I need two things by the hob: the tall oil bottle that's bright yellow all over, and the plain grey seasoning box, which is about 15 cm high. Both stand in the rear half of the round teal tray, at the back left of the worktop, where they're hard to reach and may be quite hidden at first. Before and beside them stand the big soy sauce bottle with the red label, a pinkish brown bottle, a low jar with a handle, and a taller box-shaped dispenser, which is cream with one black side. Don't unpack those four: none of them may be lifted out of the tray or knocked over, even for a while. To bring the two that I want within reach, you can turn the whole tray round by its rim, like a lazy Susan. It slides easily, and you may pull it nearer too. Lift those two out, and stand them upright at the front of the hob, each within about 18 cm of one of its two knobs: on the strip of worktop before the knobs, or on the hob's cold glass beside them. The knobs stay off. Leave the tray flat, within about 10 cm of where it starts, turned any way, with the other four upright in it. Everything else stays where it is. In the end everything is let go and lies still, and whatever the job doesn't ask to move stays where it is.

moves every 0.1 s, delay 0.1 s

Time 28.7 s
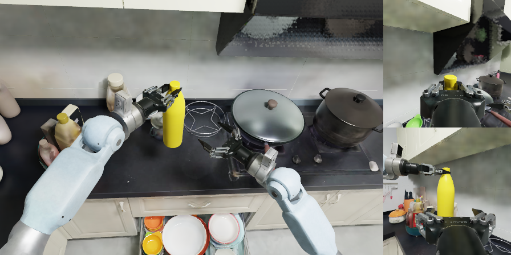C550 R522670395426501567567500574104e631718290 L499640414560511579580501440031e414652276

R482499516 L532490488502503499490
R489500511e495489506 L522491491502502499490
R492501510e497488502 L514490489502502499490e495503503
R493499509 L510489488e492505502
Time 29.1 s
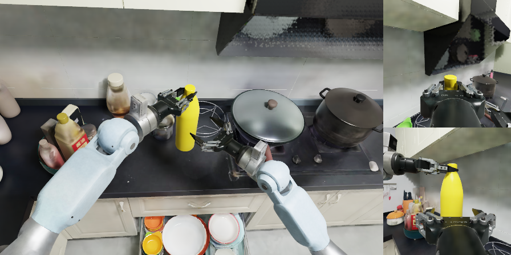C550 R516670400426501567567500574104e628715296 L510641411563511577577501436031e416652278

R491499508 L513490486
R493499507 L512492488501502499490
R495500506 L508490490
R496500505e499492500 L506488491
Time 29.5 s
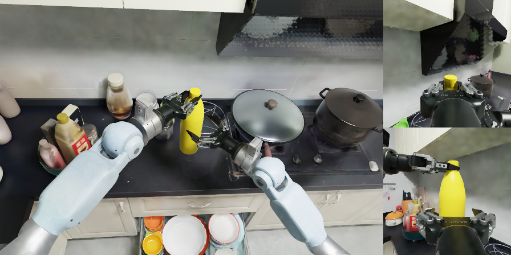C550 R513670403426501567567500574104e626712298 L514641407564511576576501435031e414653279

R497501505e499491498 L506489491e495503501
R497500503 L505489493e494504503
R497499503 L504490494
R497499503 L502492495502501499490
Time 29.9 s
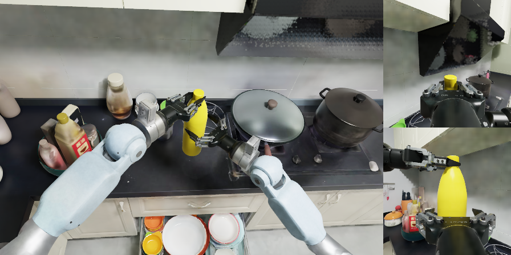C550 R512670404426501567567500574104e626710298 L516640405565511575576501435031e413654280

R498499503 L502492495
R499500502 L501490495
Re500494497 L500489496
Re500495497 L499489497
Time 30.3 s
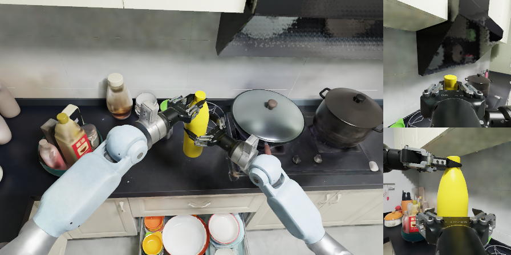C550 R511670405426501567567500574104e625710299 L518641404565511575575501434031e413654280

L499488498
L499488497
L499488497
L498488498
L498488498
L499488498
L499488498
L498488497
L498488497
L499488498
L499487498
L498487498
R500500500500499501460 L498488498
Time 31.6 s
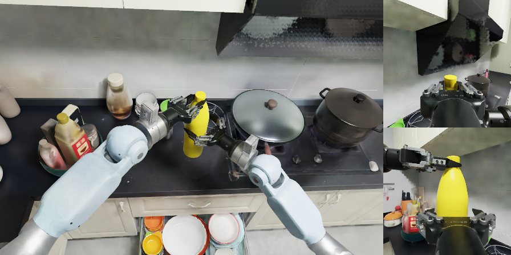C550 R511670405426501568568500574104e625709298 L518641404565511575575501434031e413654280

R500500500500499501460 L499488498
R500501501500500500460 L499488498
R500501501500500500460 L499488497
R500501502500501500460 L499489497
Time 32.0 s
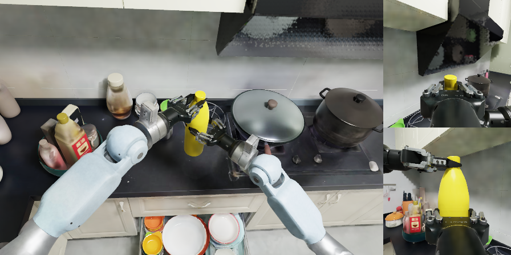C550 R511670405425501567567501575068e625709298 L517641404565511575575501434031e413654280

R500501501500501500460 L499489497
R500501501500500500460 L499489497
L499489497
L499489497
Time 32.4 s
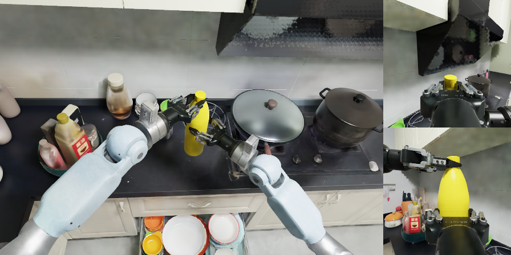C550 R511670405426500567567500574068e625709298 L517640404565511575575501434031e413654280

R500502501 L499491498
R500503502 L499492498
R500503502 L499492499
R500503502 L499493499
R500503501 L499493498
R500503501 L499493498
R500503501 L500493499
R501503501 L500493499
R501503501 L500493498
R500503501 L500493498
R500503501 L500493499
R501503501 L500493499501500499540
R501503501 L500493498501500499540
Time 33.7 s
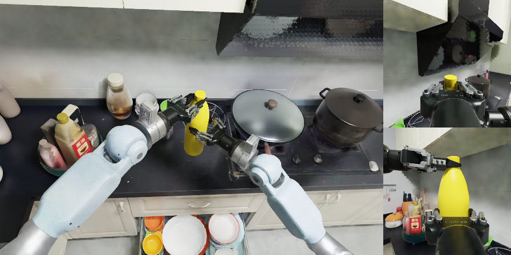C550 R511669405425500567567500575067e625709298 L517640404565510575575501434032e413654279

R500502501 L500495498501500500540
R500488497 L499509502498500501521
R500486496 L499511504498500501507
R500486496 L499511504
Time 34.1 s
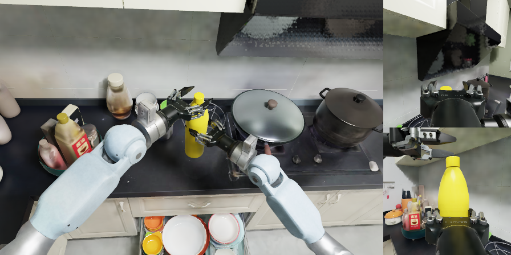C550 R511674406426503567567501574067e625709298 L517635402566506575575501434074e413654279

R500486496 L500512504
R500486496 L500512504
R500489497 L500512504
R500494498 L491511493
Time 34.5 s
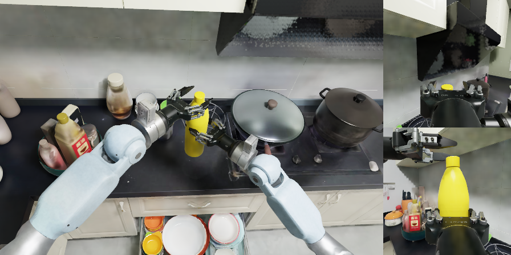C550 R511671406426502567567501574067e625709298 L517634402566506575575501434074e412654278

R500497499 L481510482
R513497500501502500490 L474506477
R526497501500504500490 L474507478
R534498502500505500490 L471514485498499503500
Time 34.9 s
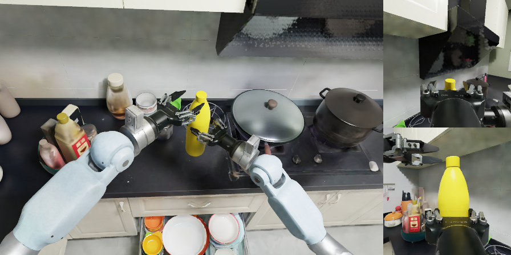C550 R514670406427501568568500573067e626709297 L509635395566506575575501434074e405655272

R532498501500504500490 L469516490498498503500
R531499500500504499490e509500482 L468519495497498502500e477513490
R532499501500504499490e509499481 L468521498497499502500e478514492
R532500502500504500490 L468521500497499501500
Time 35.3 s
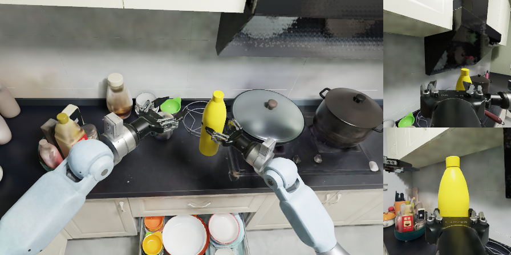C550 R527669406431500572572500569067e630711290 L497638392564509576576502435074e396659266

R533501503499505500490 L468523501497498502500
R533501503499505500490 L468522500498498502500
R533499503499505500490 L468521499498498502500
R533500503499505500490 L467522500497498501500
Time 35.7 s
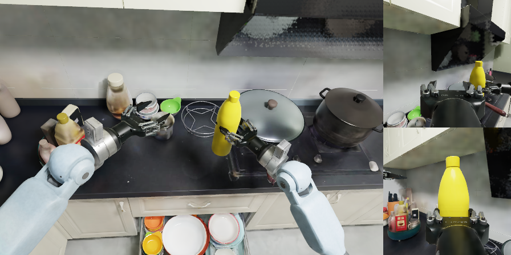C550 R540668406436500576576500564067e633712284 L483644392562510578578502437074e389665263

R533499502500504500490 L468521500497499501500
R533499502500504500490 L468521500497499502500
R534499503500505500490 L467521500497498502500e490508486
R533499502499505500490 L468520499497498501500e491508485
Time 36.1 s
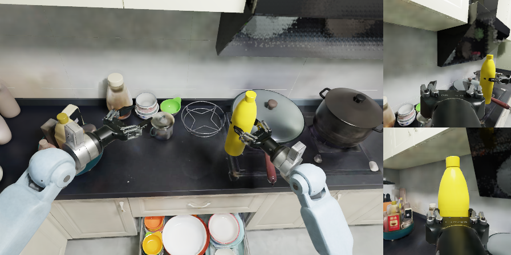C550 R553667407440500580580500560067e635715279 L470649392561512578579501439074e382670259

R533499501499504500490e504500487 L467520500497498502500
R533498502500504500490e503500488 L467521500497498502500
R534498503500505500490 L467520500498498501500
R533500503500505500490 L467520499498498501500
